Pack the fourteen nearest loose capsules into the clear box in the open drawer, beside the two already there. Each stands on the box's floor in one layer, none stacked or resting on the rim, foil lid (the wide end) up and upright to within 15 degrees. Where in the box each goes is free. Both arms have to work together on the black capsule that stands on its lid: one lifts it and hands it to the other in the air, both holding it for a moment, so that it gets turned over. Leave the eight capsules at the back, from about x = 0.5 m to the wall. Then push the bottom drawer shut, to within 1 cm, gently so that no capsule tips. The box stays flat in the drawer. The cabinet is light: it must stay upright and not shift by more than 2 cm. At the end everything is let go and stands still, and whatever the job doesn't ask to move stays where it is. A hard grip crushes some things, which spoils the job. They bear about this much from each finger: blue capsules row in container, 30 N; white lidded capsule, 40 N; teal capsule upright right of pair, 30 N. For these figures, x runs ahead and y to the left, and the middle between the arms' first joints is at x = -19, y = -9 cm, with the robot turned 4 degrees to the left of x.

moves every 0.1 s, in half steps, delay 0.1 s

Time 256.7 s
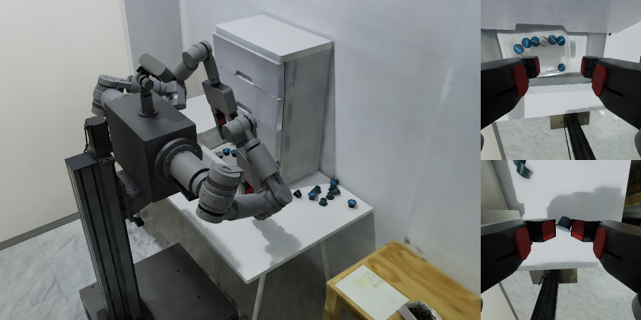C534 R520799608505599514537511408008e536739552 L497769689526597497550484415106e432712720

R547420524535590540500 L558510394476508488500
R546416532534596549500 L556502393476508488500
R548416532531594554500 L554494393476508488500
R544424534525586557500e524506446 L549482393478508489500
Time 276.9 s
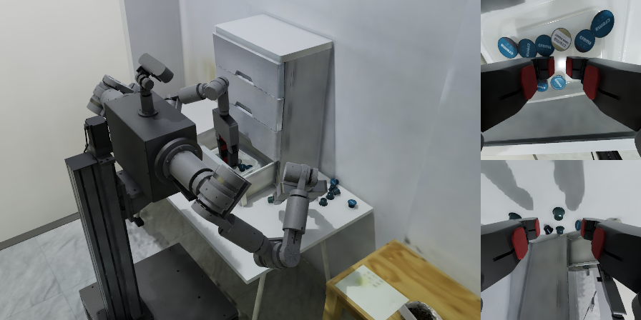C534 R556805632495575566400499494106e535759507 L488813708505600505541503409026e425734719

hold
L500500500500500500522
hold
hold
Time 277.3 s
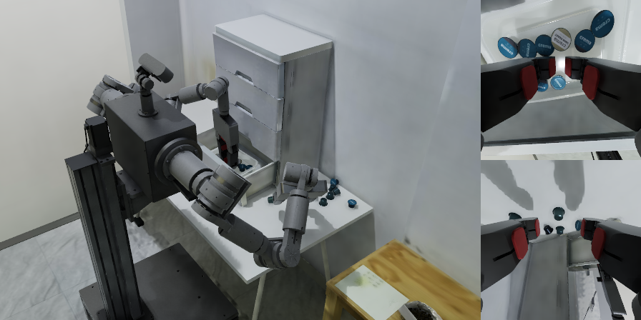C534 R556805632495575566400499494106e535759507 L488813708505600505541503409019e425734719

L500500500500500500518
hold
hold
L500500500500500500514
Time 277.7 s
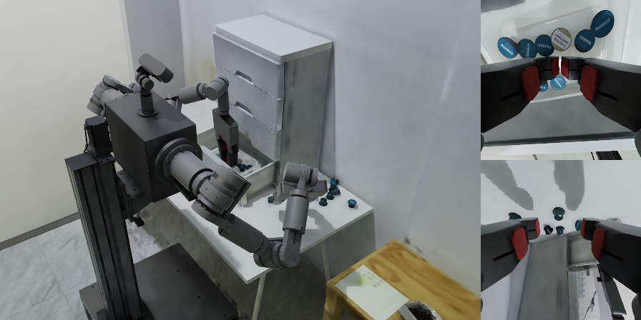C534 R556805632495575566400499494106e535759507 L489813708505600505541503409032e425734719

hold
hold
L500500500500500500512
hold
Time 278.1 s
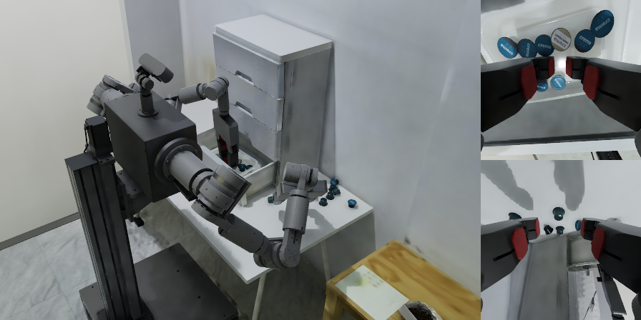C534 R556805632495575566400499494106e535759507 L489813708505600505541503409033e425734719

hold
L500500500500500500513
L500500500500500500507
hold
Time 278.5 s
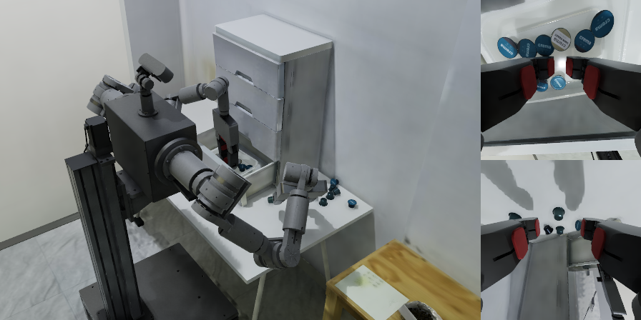C534 R556805632495575566400499494106e535759507 L489813708505600505541503409012e425734719

L500500500500500500512
hold
hold
L500500500500500500511
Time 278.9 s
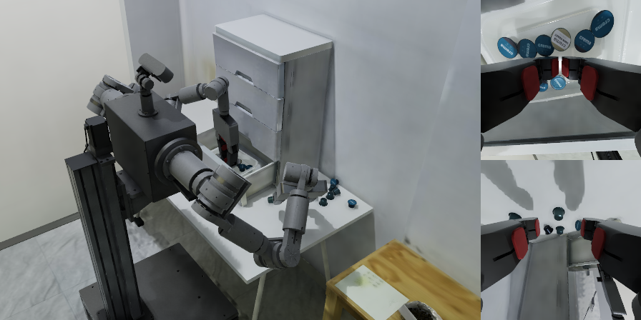C534 R556805632495575566400499494106e535759507 L489813708505600505541503409021e425734719

L500500500500500500509
R501502506 L500500500500500500509
R503506510 L500498500500500500522
R503514517 L500496500500500500510
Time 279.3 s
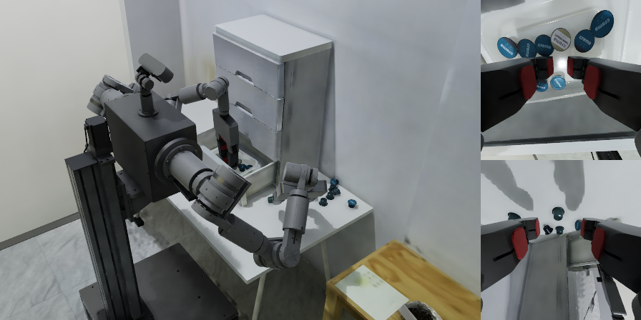C534 R556806633495575566400499494106e535759508 L489813708505600505541503409018e425734719

R505520521 L500494500500500500525
R503528520 L498482499500500500505
R500534517 L498470499500500500517
R500534514 L497450498
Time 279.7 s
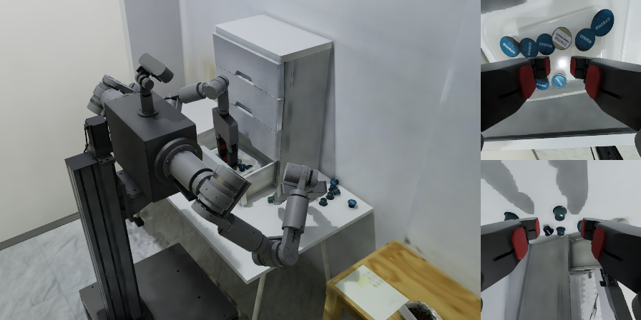C534 R557810637495574567400499494106e534760509 L488811708505600505541503409051e425733719

R499532512 L498436496500500500509
R499524509500500500495 L498416496500500500512
R500518507500500500495 L496402495
R499510504500500500492 L496394499503496495519
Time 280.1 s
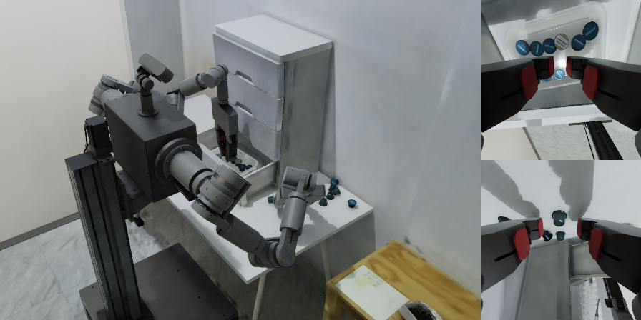C534 R557817639495575566400499493104e532761510 L487794707505600505541503409062e429723719

R500506503500500500492 L498394503504490491505
R500502503500500500492 L498402506505486486533e503444517
R499502502500500500492 L497412508507484483532e497448522
R500502503500500500492 L495434507508488486523
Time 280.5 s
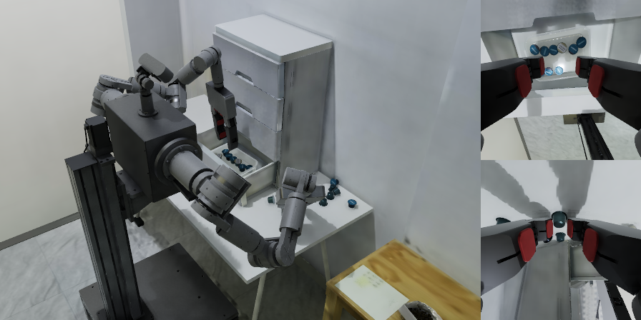C534 R556817640495575566400499493080e532762511 L487774707513599509550502413094e432714720

R500504503500500500492 L495452507507490490514
R500504503500500500492 L498474503503494495505
R500504503500500500492 L499488502e490478517
R500504503500500500492 L500496500e488478521
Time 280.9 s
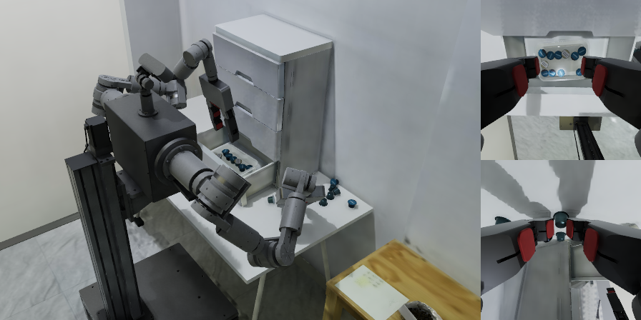C534 R557818641495574567400499493035e532762511 L486767708517598513554502416106e431709722

R500506503500500500492
R500502503500500500492
R499502502500500500492
R500500500500500500495
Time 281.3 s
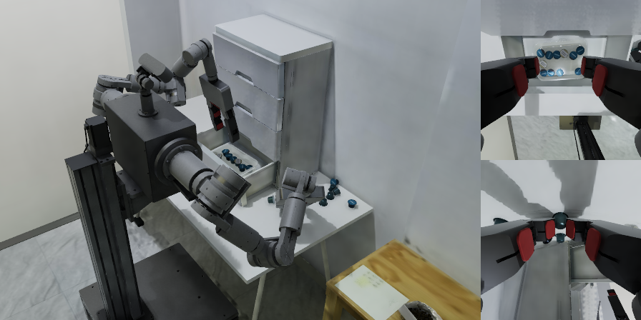C534 R556819641495575566400499493010e532762511 L486767708517598513554502416106e430707723

hold
R500494497
R501490496
R501476491500500500506 Le493492510
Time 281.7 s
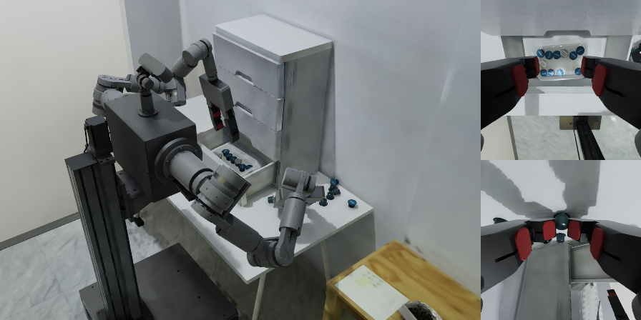C534 R556818641494575566400499493003e532762511 L486767708517598513554502416106e430707723

R500462486 Le493492510
R502456484
R502458484
R501470488
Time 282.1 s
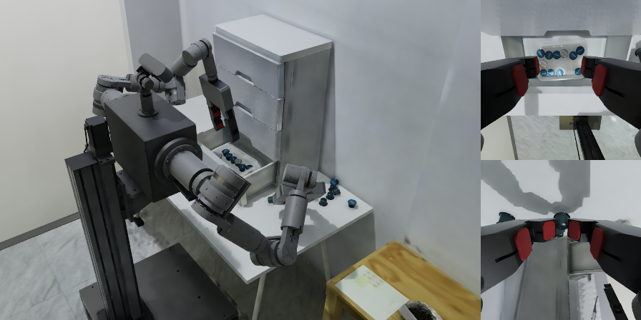C534 R556811638494575566400499493003e534760510 L486767708517598513554502416106e430706724

R501482491
R501492496
hold
hold
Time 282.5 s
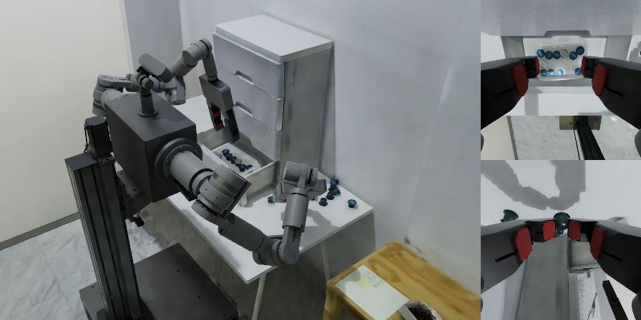C534 R556808637495575566400499493003e535759510 L486767708517598513554502416106e430706724

hold
R498492499499504504508 L503500492497500498500
R497486498501506508500 L506500487495500497500
R492476494505520528500 L515502472489502495500
R485468490506532546500 L523506457484504491500
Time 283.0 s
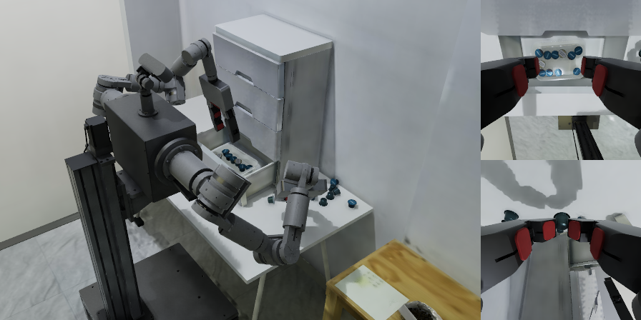C534 R556804637493573568400490500003e535759509 L488767705519598510554498416106e429708725

R478466482505544565500 L533506440478506489500
R473468479505550580500 L539508427472506488500
R472468478503550588500 L544510421469506485500
R470468476501548589500 L544512421469506485500
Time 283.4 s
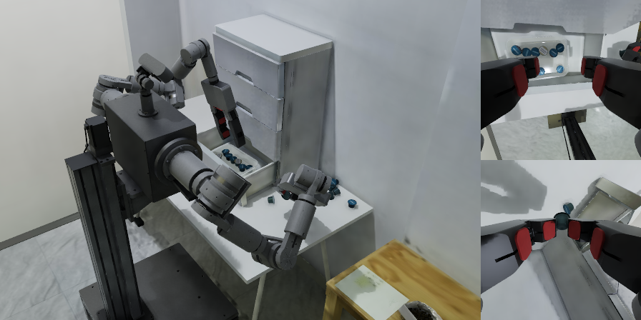C534 R552798633482564574420447527003e533762507 L495769693527596493550480416106e428713725

R469468478497544591500 L543510418468508487500
R471470479493542593500 L543508418469508488500
R472468478489538595500 L542504417469506485500e491566479
R472468478489534595500 L541500419469506485500e487568476
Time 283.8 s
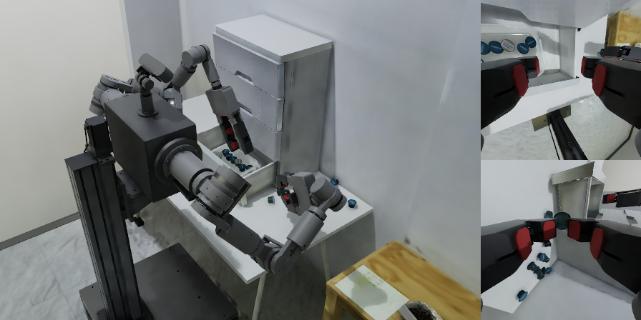C534 R545791628467548581491413548003e529764504 L505771675537587468542454422106e424726724

R472466478484530594500 L539494417469508485500
R472466478480526597500 L537486416469508485500
R472466478478520597500 L536482415468508487500
R472466478478518597500 L535480417469506488500
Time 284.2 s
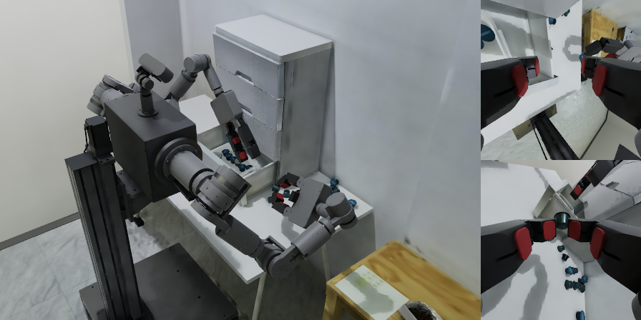C534 R539785623455532583558439554003e529765503 L513768657543573448531433432106e421738719

R469470488477512587500 L532488424474506489500
R470476498477508577500 L530496430478504489500
R465490515483504552500 L525504447486502492500
R465494532491502530500 L523506457491502496500e495512494
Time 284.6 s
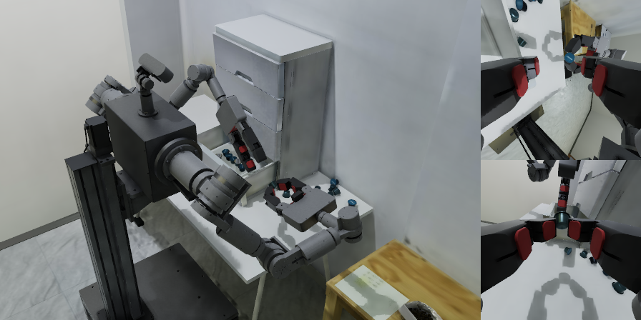C534 R533780622448518583583487555003e529765503 L519767643546561435524421443106e420746714

R475500531497502515500 L515508476e495500507
R484504523 L506508487
R492502511 L502506497
R498500503 L501502498
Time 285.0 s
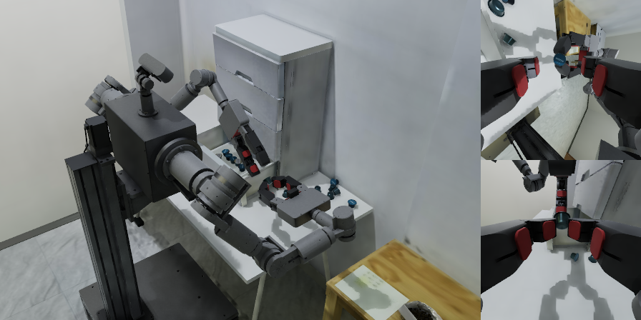C534 R529780627447516583584493554003e527767505 L521768639546559434523420445106e419748713

hold
hold
R500500500500500500505 L505504496
L507508493
L513516485
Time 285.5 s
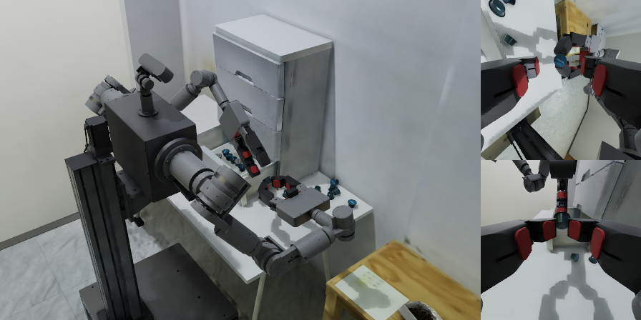C534 R529780627447516583584493554003e527767505 L522769639546559434523420444106e419748713

L519524477
L524528473e504498498
L525528471e503496502
L520524475
